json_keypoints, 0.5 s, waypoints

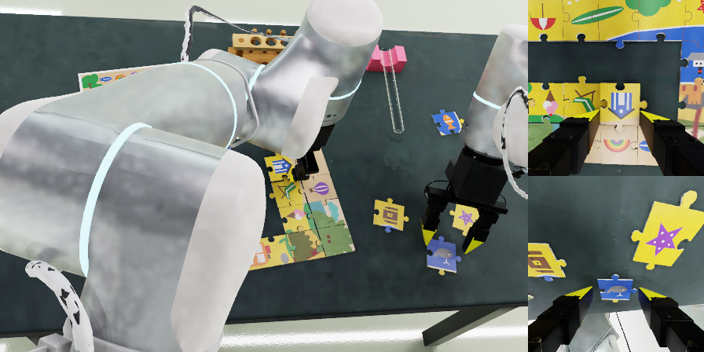R 471 -272 26, -49 12 -86, -23 -97 0, 65. L 634 -8 17, 0 0 -100, 99 17 0, 51. Camera 145 206 850, 48 -16 -86, -7 -99 15
{"right": {"points": [529.9, -285.5, 130.0, 481.1, -230.4, 26.2, 461.3, -312.8, 26.3]}, "left": {"points": [634.0, -7.1, 137.1, 669.4, -1.5, 17.2, 599.6, -13.5, 17.0]}}

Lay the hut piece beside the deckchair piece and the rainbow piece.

{"right": {"points": [529.9, -285.3, 130.1, 481.1, -230.1, 26.2, 461.3, -313.0, 26.4]}, "left": {"points": [633.9, -9.0, 135.9, 667.3, -3.8, 16.1, 602.0, -15.0, 15.7]}}
